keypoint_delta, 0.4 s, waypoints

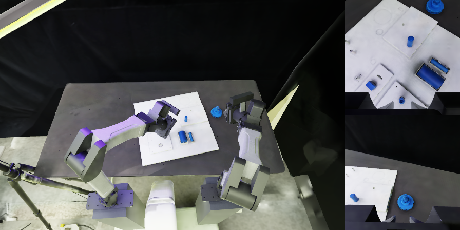R 251 786 538, -29 42 86, 95 0 32, 26. L -52 853 471, 35 82 45, 78 1 -63, 33. Camera 926, -1 83 56, 100 2 0

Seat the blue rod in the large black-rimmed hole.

R500500500496500498504501501 L574499571530474515525475523
